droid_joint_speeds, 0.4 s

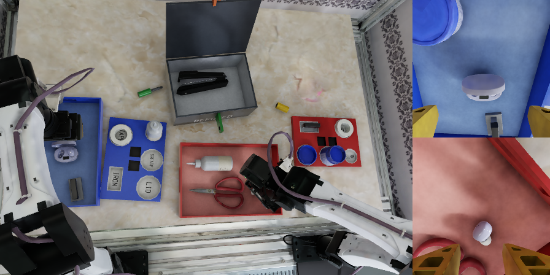R joints 51 94 58 -55 3 100, 176 -104 47, 4 -6 -100, -76 -65 0, 34. L joints 21 106 88 -71 0 17, 329 416 111, 0 1 -100, 4 -100 -1, 72. Camera 153 202 860, 20 -19 -96, -5 -98 19

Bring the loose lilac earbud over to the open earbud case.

[0.05, -0.01, -0.02, 0.02, 0.06, -0.03, 0.63, 0.00, 0.00, 0.00, 0.00, 0.00, 0.00, 0.23]
